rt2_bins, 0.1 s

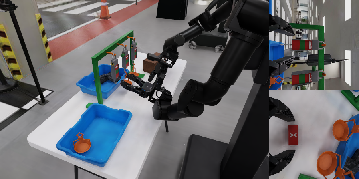R 435 -86 28, 41 23 -88, 49 -87 0, 86. L 512 141 188, 95 0 31, 0 -100 0, 64. Camera 114 933 721, 32 -76 -57, -92 -39 0

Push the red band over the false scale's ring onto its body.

0 129 128 126 128 128 128 45 128 128 128 128 128 128 98
